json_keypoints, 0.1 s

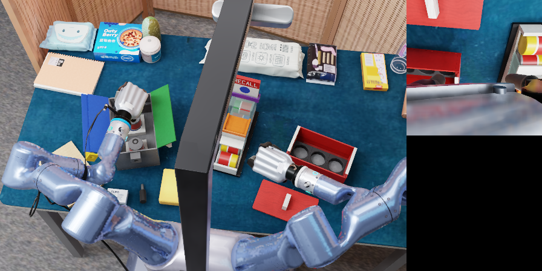R 318 -149 155, 42 -6 -91, 15 99 0, 77, tips -23 58 137, -29 153 136, -29 83 76, -47 87 73, -63 88 64. L 457 297 134, 27 13 -96, 91 -35 21, 55, tips 33 72 137, 38 146 134, 36 85 76, 53 87 71, 71 91 66. Camera -339 -48 1463, 48 7 -87, 15 -99 0
{"right": {"points": [268.1, -141.6, 264.3, 310.9, -197.1, 155.4, 325.5, -101.1, 155.5], "thumb": [-22.9, 58.2, 137.3], "index": [-29.1, 153.4, 136.2], "middle": [-29.3, 83.4, 76.4], "ring": [-47.2, 86.7, 73.1], "little": [-63.5, 88.0, 64.3]}, "left": {"points": [425.2, 281.8, 248.6, 491.5, 283.6, 141.7, 422.7, 310.0, 126.0], "thumb": [33.1, 71.9, 136.5], "index": [38.2, 145.9, 134.1], "middle": [35.8, 84.6, 76.3], "ring": [53.0, 86.9, 71.3], "little": [70.5, 91.0, 65.7]}}

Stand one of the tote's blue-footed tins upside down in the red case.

{"right": {"points": [267.8, -141.9, 264.1, 310.3, -199.7, 155.2, 325.6, -99.0, 155.3], "thumb": [-22.9, 58.6, 137.3], "index": [-29.1, 153.3, 136.2], "middle": [-29.3, 83.4, 76.3], "ring": [-47.1, 86.7, 73.0]}, "left": {"points": [426.1, 282.4, 222.9, 495.7, 283.2, 116.9, 420.8, 311.6, 99.6], "thumb": [33.1, 72.1, 136.5], "index": [38.2, 145.6, 134.1]}}
